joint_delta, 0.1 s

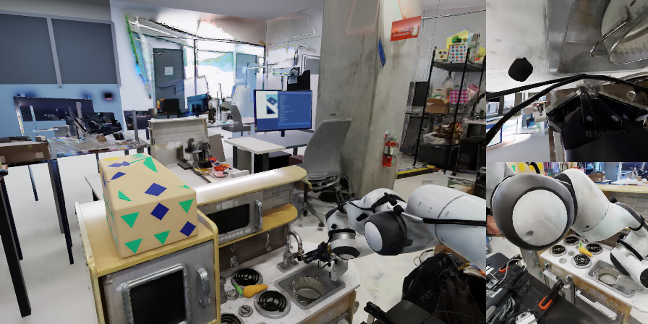R joints -21 89 -7 -49 103 140 -118, 788 -248 103, 77 31 -55, -29 95 14, 0. Camera -21 553 864, 82 -51 -27, -53 -85 0

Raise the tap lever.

R495495510491512490476499
